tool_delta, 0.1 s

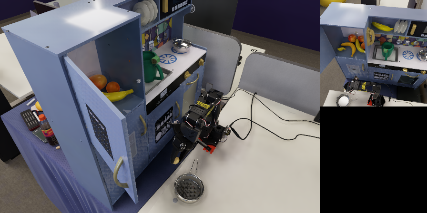R 50 641 432, -29 88 -38, 82 43 38, 22. Camera 751, 0 68 73, 100 0 0

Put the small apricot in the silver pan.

R462524532487497454478
